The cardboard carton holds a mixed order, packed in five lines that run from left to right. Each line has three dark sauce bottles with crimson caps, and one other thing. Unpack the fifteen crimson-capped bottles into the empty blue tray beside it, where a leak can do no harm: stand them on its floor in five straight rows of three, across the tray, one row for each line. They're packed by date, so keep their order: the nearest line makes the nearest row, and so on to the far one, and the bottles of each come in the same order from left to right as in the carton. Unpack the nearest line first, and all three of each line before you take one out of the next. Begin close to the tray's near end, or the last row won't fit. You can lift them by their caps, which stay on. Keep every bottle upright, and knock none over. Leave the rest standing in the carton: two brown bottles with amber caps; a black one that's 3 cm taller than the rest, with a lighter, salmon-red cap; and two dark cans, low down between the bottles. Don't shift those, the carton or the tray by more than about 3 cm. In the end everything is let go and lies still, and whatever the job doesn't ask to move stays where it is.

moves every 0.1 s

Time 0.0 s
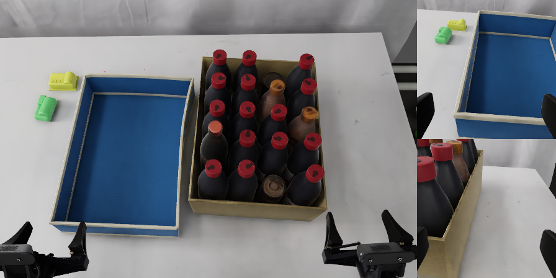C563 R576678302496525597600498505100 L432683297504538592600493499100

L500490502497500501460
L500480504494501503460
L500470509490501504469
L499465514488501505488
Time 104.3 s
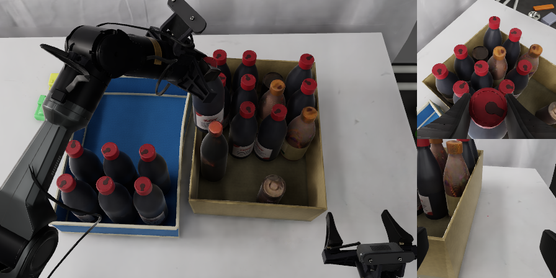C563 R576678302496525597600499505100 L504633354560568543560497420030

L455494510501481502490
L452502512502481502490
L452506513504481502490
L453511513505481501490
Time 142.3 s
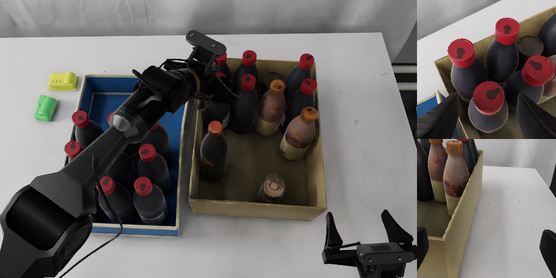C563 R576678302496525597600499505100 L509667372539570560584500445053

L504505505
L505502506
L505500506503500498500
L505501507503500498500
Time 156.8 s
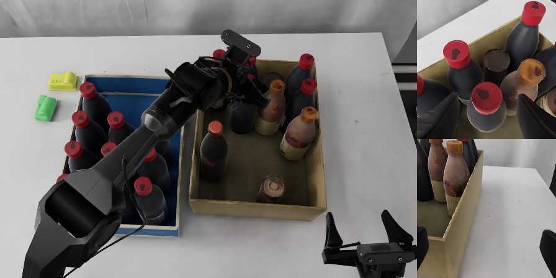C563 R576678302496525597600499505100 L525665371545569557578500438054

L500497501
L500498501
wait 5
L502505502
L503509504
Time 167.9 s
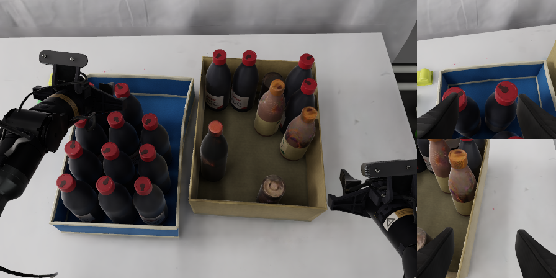C563 R572659317494562578600500508054 L449655358512562578599499485054

R492498536492498500500 L469507465493493502500
R491500537495498500500 L470507466493492502500
R490500538497498500500 L470507466493492501500
R490499540499498500500 L469507466493492501500
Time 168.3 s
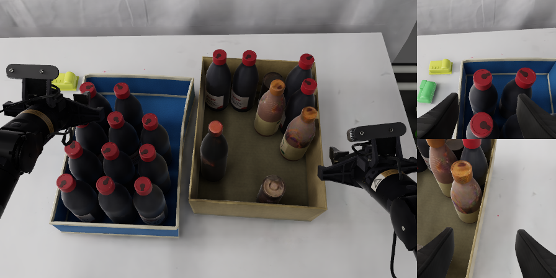C563 R569660329492568573599500510054 L439650349505561579600499494054

R490497542 L469507466493492501500
R491497542501498500500 L470508465492492501500
R491497542 L471508465492493501500
R491497542502498500500 L471508466492493501500
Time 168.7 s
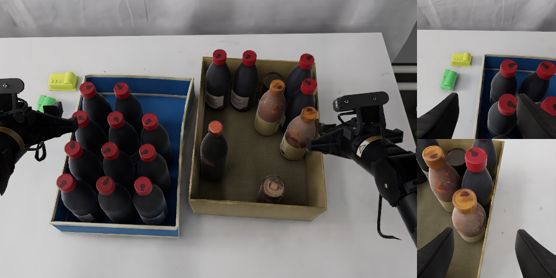C563 R566661342491569571599501512054 L429646339497560580600499504054

R490498542502498500500 L472508466492493501500
R490498540 L474509467492493500500
R493498528 L483512475492496500500
R494497524501498500500 L487514479492497500500
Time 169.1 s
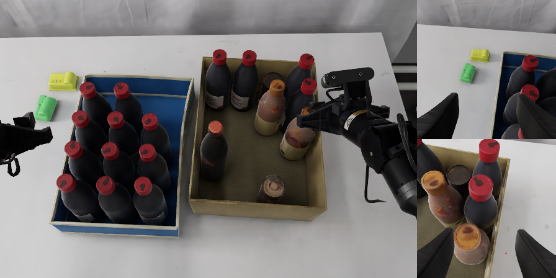C563 R563661353490569572599501513054 L420642332490559580599500512054

R494497523 L489514481492498500500
R494498524 L489515481492498499500
R495499518 L493515484492498499500
R496499515 L498517488492500499500
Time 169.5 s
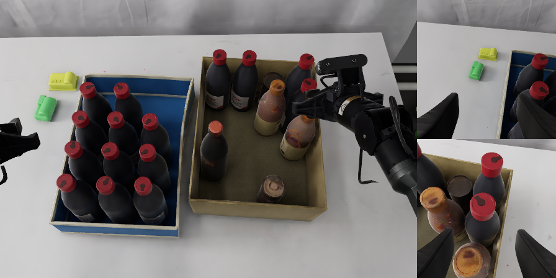C563 R561661360489569571599501514054 L416641328487559579599501516054

R496498513501499500500 L501518492492500499500
R496498512 L502519493492501499500
R496499511 L503518494493501498500
R497499511 L502518494492501499500
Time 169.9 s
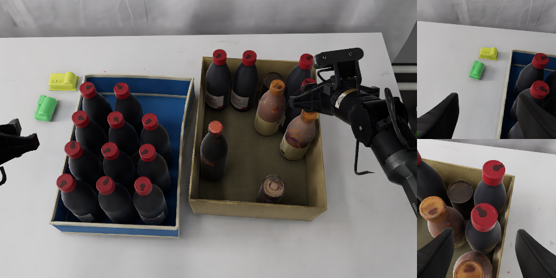C563 R560661363489569571599501515054 L416641327487560579599500516054

R497499511 L503518494492501499500
R497498510 L502515495494501499500
R497498507 L501511497496501499500
R498498504 L501506499
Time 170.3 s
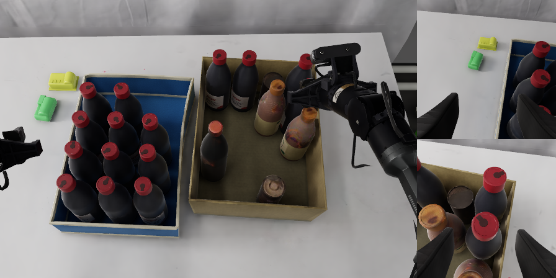C563 R560661365489569572599501515054 L417645326488564576599500515054

R499499502 L501503500
R499499502
R499499502
R499499502
hold
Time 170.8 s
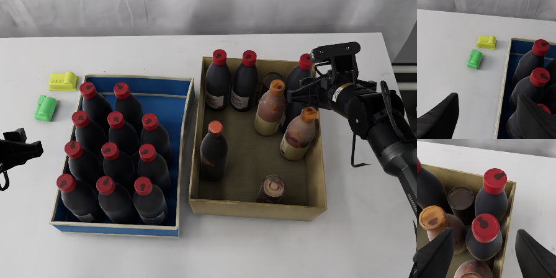C563 R560661366489569572599501515054 L417645325489564576599500515054

hold
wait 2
R500508506
R500514510
R500516513
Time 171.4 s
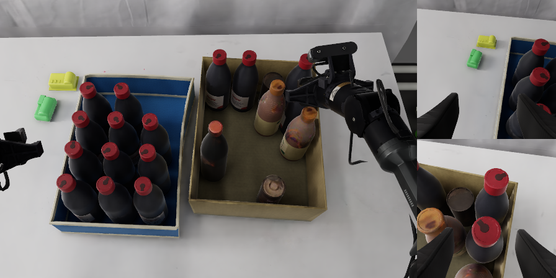C563 R559663368489569572599501515054 L417645325489565576599500515054

R500512509
R500510506
R499510505
R500511505
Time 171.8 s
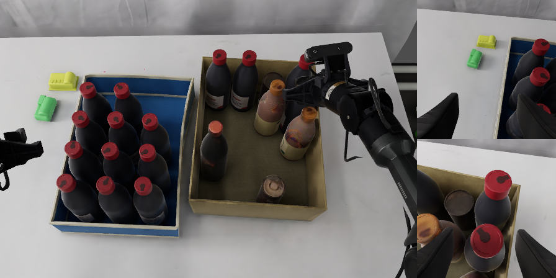C563 R559666370489568572599500515054 L417645325489565576599500515054

R500512504
R500512503
R500512503
R500511503
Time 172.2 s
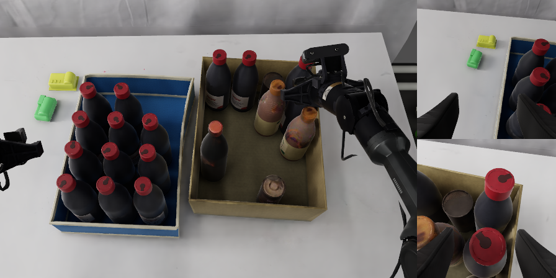C563 R558669372489568572599500515054 L417645325489565576599500515054

R501509501
R501507499
R501505499
R501504499
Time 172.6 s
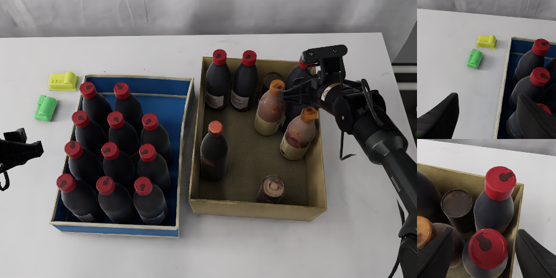C563 R558670373489568572599500515054 L417645326489565576599500515054

R501504499
R501503498
R500503498
R500502499
hold
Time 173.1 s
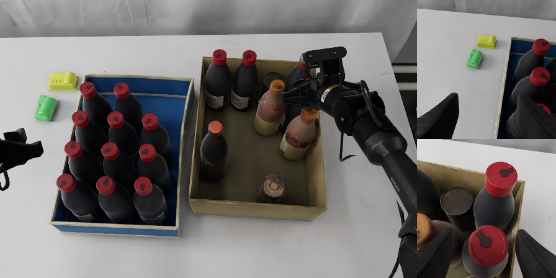C563 R558671372489569572599500515054 L417645325489565576599500515054

hold
hold
R500499500500499500460
R500499500500499500460
R500499500500500500460
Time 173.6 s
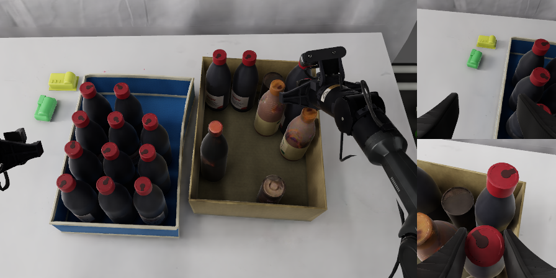C563 R558671372488569572599500516031 L417645326489565576599500515054

R501500500500500500469
R501500500500500500469
R501500500500500500469
R501492500501501500490
R501484501
R500477500502500500490
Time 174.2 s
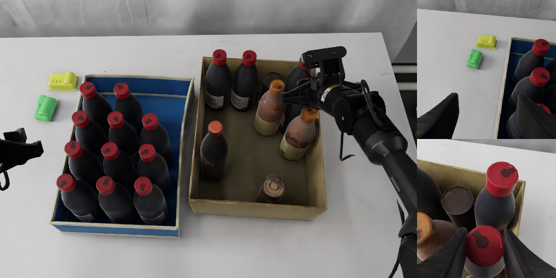C563 R558671372488570571599501516031 L417645326489564576599500515054

R500470500
R500471502504499500490
R500473503505500500490
R500476503505500500490
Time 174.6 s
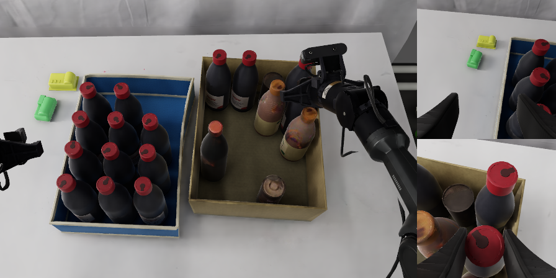C563 R558670371488571569599500516031 L417645326489564576599500515054

R500476503506500501490
R500476503506500501490
R500477503506500501490
R500479503505500501490
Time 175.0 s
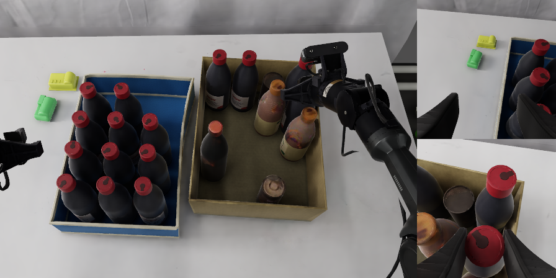C563 R558668371488571570599500516031 L417645326489564576599500515054

R500483503505500500490
R500489503504500500490
R500494502
R500497502
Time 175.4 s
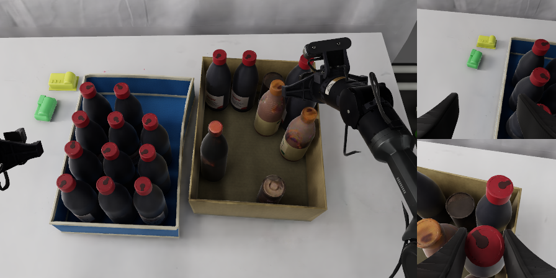C563 R558665372488569571599500516031 L417645326489564576599500515054

R500498502
R500498502
R500498502
hold
hold
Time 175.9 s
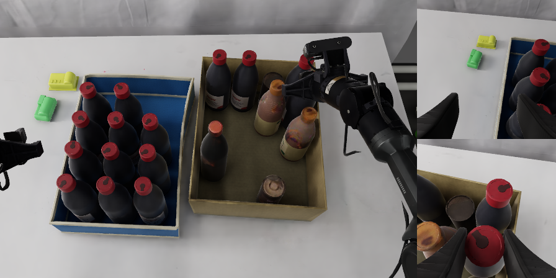C563 R558664372488568572599500516031 L417645326489564576599500515054

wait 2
R501486500
R501471499500498500490
R501453497500497500490
R501442495500496500490
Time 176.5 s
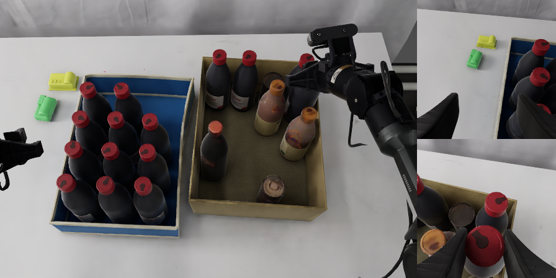C563 R558654373487568572598500518031 L417645326489564576599500515054

R499436492500495500490
R497435490499495500490
R494439488499495500490
R491445487498495500490
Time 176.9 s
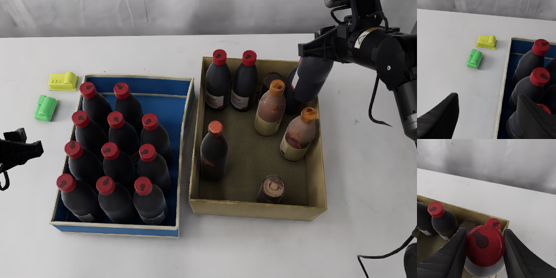C563 R558629371484564575598499522031 L417645326489564576599500515054

R483463487497494501490
R476478488496494501490
R466492489496494501490
R458499490496494501490
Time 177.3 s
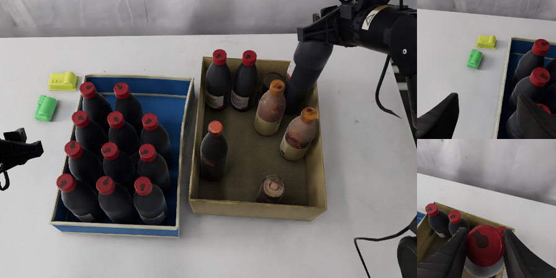C563 R551616366478562575596499528031 L417645326489564576599500515054

R455506492496494501490
R456510493496495500490
R458514495496496499490
R458517497495496499490
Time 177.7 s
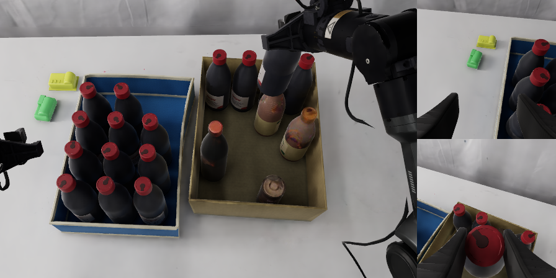C563 R536616363473563573594500534031 L417645326489564576599500515054

R458520499495496499490
R459522500495496499490
R459524501496496498490
R459523503496496498490
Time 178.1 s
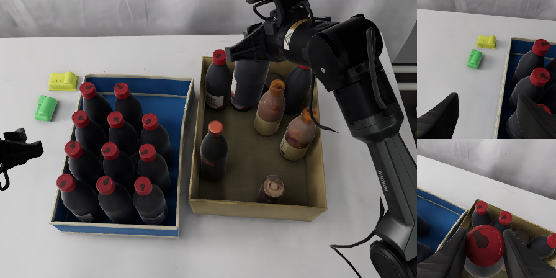C563 R523621361470565569592501539031 L417645326489564576599500515054

R458521505498496499490
R458519506499497499490
R458518506499497500490
R457517506499497500490
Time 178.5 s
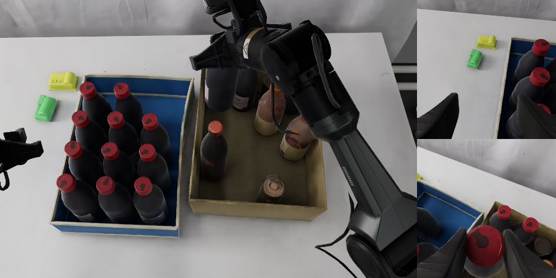C563 R509626362467566567590501543031 L417645326489564576599500515054

R457516506500497500490
R458516506
R459518507500498499490
R460520508501498500490
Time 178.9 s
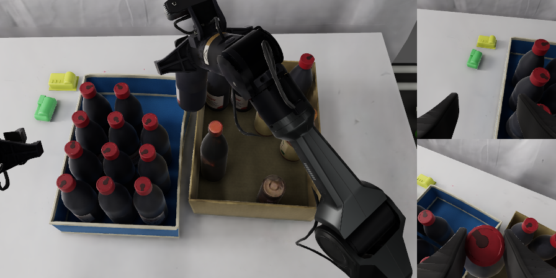C563 R494630363464565567589501546031 L417645326489564576599500515054

R464526507
R466530508
R469533509
R471535509
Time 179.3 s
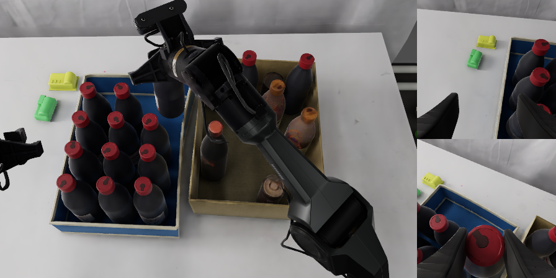C563 R483639364463565567588501547031 L417645326489564576599500515054

R475537508499500499490
R478541507
R485546506497501497490
R490548505497501497490
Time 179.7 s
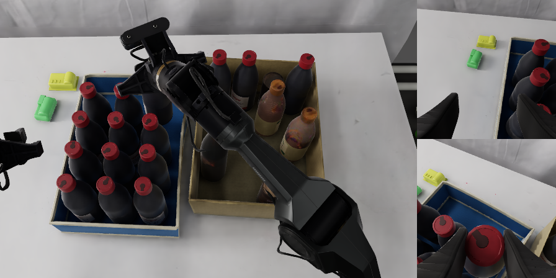C563 R476650366463566566588502547031 L417645326489564576599500515054

R495536504498501497490
R497532503498501498490
R498527502
R498526502
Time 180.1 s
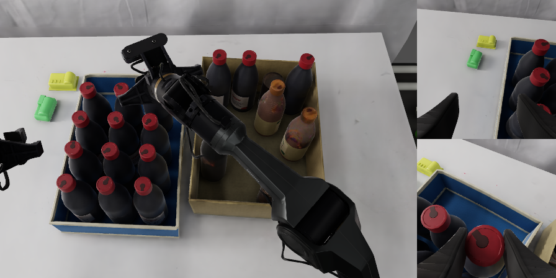C563 R475661367465567565589502546031 L417645326489564576599500515054

R499522501
R500518500
R500515499
R500512499
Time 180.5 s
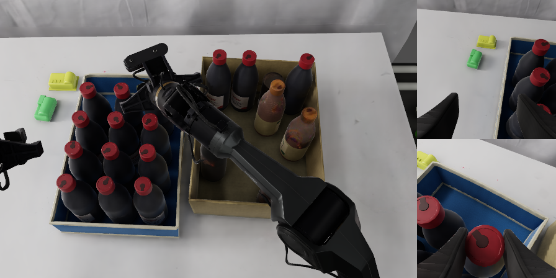C563 R475667367465568565589502546031 L417645326489564576599500515054

R501510499
R501508499
R501509499
R501509499
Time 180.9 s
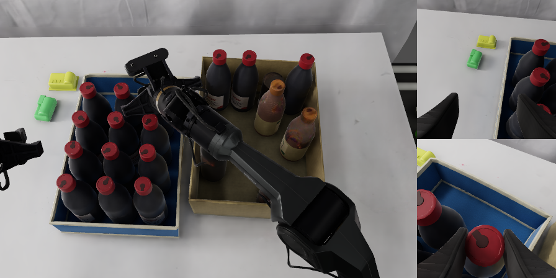C563 R475670367465568565589502546031 L417645326489564576599500515054

R501506498
R501503498
R501501498
R502500498
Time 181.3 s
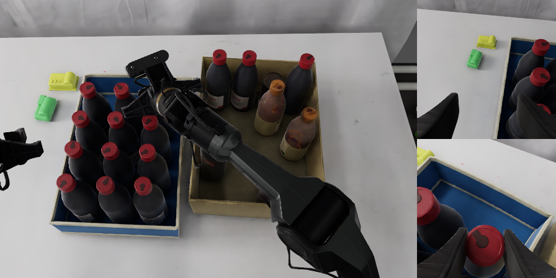C563 R475671368465568565589502546031 L417645326489564576599500515054

R502501498
R502500498
R502500498
hold
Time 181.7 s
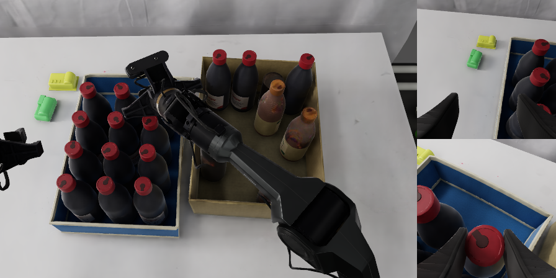C563 R475671367465568565589501546031 L417645326489564576599500515054

hold
hold
hold
R500500500499500499524
R500500500499500499524
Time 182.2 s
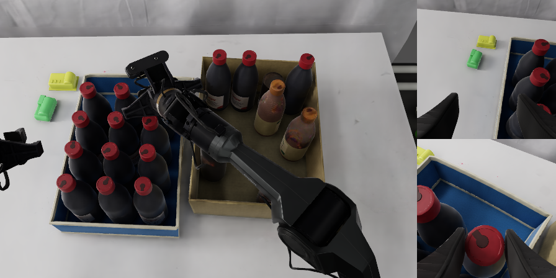C563 R475669367464566566589502546042 L417645326489564576599500515054

R504491497500500499519
R508493493497501497500
R520501497496502495500
R530505502494502494500
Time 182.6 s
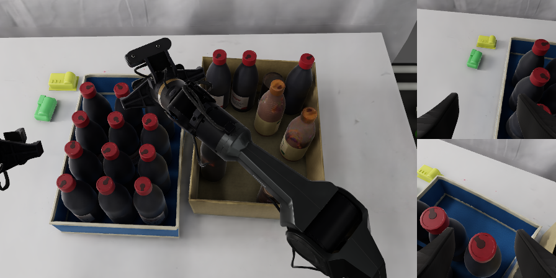C563 R477658367463562569588502547053 L417645326489564576599500515054

R539512508494503495500
R545519512493504495500
R546525514492504495500
R543525515493503496500
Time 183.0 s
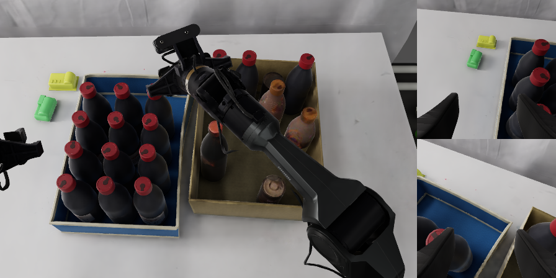C563 R491656371467564569590500543053 L417645326489564576599500515054

R542524515494503497500
R541523515494503497500
R541523516494503498500
R541524515494503498500
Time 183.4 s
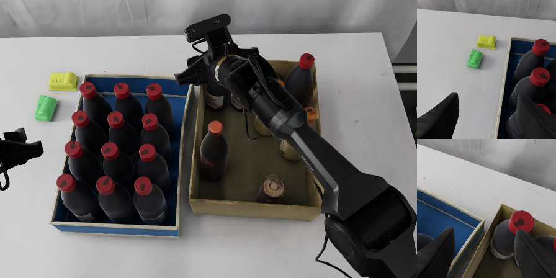C563 R504655377469564570592500540053 L417645326489564576599500515054

R541525515494503498500
R540525515494503498500
R527525510494502498500
R523525508494501499500
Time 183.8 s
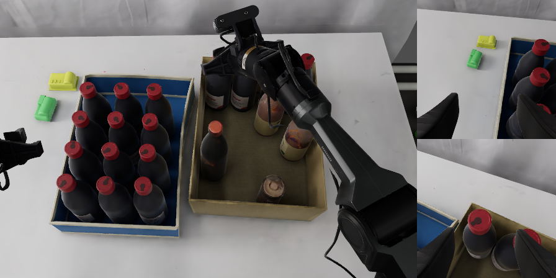C563 R516656383472565571593499537053 L417645326489564576599500515054

R521526507494501499500
R522526508494501499500
R518526506494502499500
R515526505494501499500
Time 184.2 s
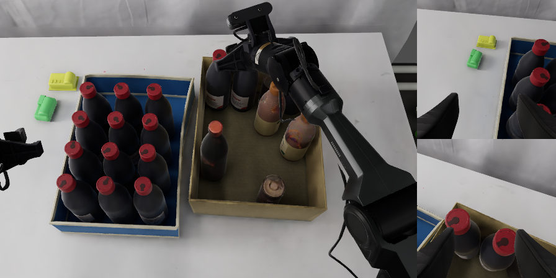C563 R522657385473565571593499536053 L417645326489564576599500515054

R512527504494501500500
R511527503494501500500
R510527503494501500500
R509526503494501500500
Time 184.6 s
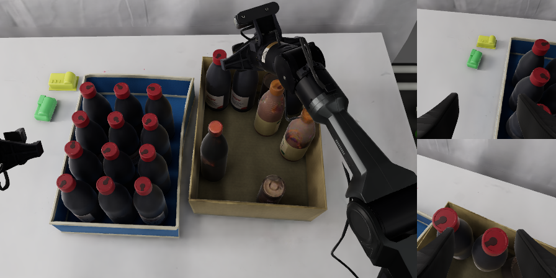C563 R525658387474564572594499535053 L417645326489564576599500515054

R509526503494501499500
R509526503494501499500
R507526501493500500500
R504527501493500500500
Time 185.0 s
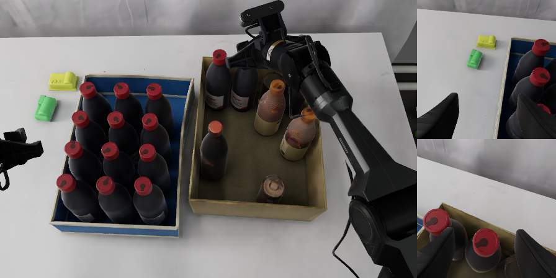C563 R528658388474564572594499535053 L417645326489564576599500515054

R502527500493500500500
R501527499493500499500
R501527499493501499500
R501527499493501499500
R501525499494501500500
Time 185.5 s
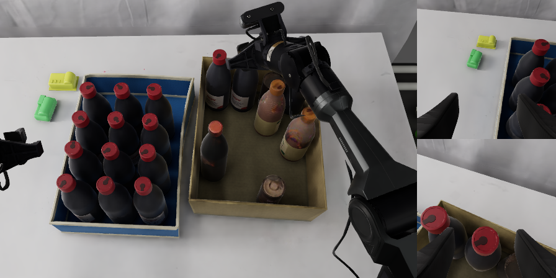C563 R528660388474566571594499535053 L417645326489564576599500515054

R501520499495500500500
R501511500497500500500
R500503500
hold
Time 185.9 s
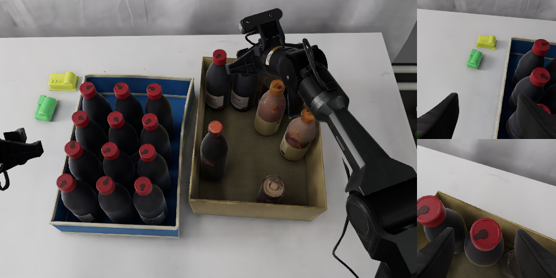C563 R528665388475568569594500535053 L417645326489564576599500515054

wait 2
R499503503
R499507505
R498510507
R498508508
R498505508
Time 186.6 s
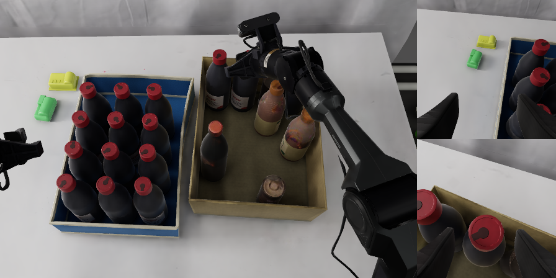C563 R528669388475570567594500535053 L417645326489564576599500515054

R498503508
R498502509
R498502509
R498500507
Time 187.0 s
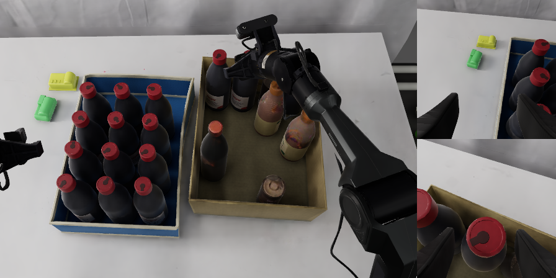C563 R527671390475570567594500535053 L417645326489564576599500515054

R498497506
R499495505
R499494504
R499494504
R499494504
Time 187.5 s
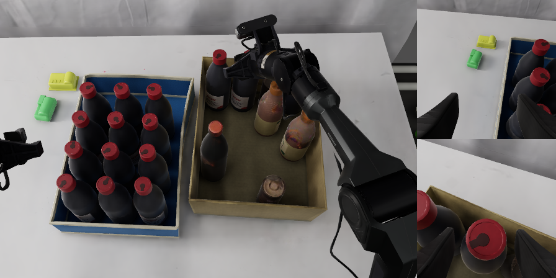C563 R527671390475570567594500535053 L417645326489564576599500515054

R499495503
R500497502
hold
hold
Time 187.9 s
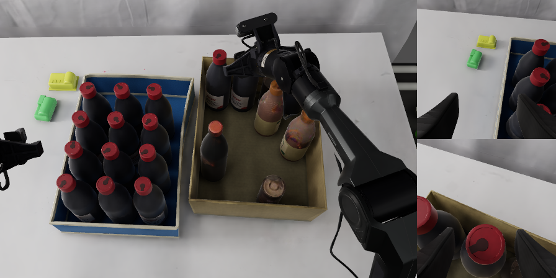C563 R527670391475568568594500535053 L417645326489564576599500515054

hold
hold
R499500500500500500460
R500500500500500500460
R500500500500500500461
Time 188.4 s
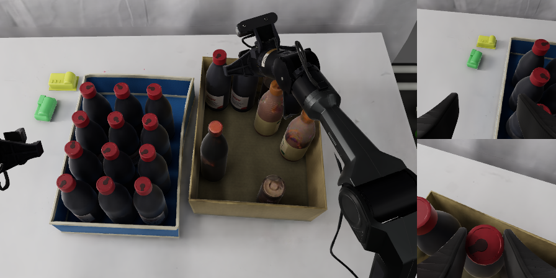C563 R527670391475568568594500535031 L417645326489564576599500515054

R500501500500500500469
R500501500500500500469
R500501500500500500469
R500491500
R499481500501500501490
